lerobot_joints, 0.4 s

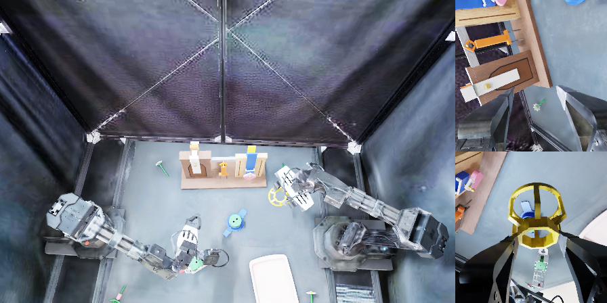R joints -30 -27 32 6 68 110, 116 -215 218, 6 27 -96, -77 -60 -22, 43. L joints -23 12 18 57 78 -27, 23 73 170, 79 -24 -56, -52 19 -83, 50. Camera -240 -37 1267, 44 1 -90, 4 -100 1
{"right_j1.pos": -29.7, "right_j2.pos": -27.2, "right_j3.pos": 32.0, "right_j4.pos": 5.5, "right_j5.pos": 68.5, "right_j6.pos": 110.2, "right_grip.pos": 69, "left_j1.pos": -23.5, "left_j2.pos": 12.2, "left_j3.pos": 18.4, "left_j4.pos": 56.9, "left_j5.pos": 78.2, "left_j6.pos": -27.3, "left_grip.pos": 80}

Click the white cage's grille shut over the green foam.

{"right_j1.pos": -29.7, "right_j2.pos": -27.2, "right_j3.pos": 32.0, "right_j4.pos": 5.5, "right_j5.pos": 68.5, "right_j6.pos": 110.2, "right_grip.pos": 0, "left_j1.pos": -40.4, "left_j2.pos": 6.8, "left_j3.pos": 29.6, "left_j4.pos": 61.5, "left_j5.pos": 77.9, "left_j6.pos": -77.7, "left_grip.pos": 81}
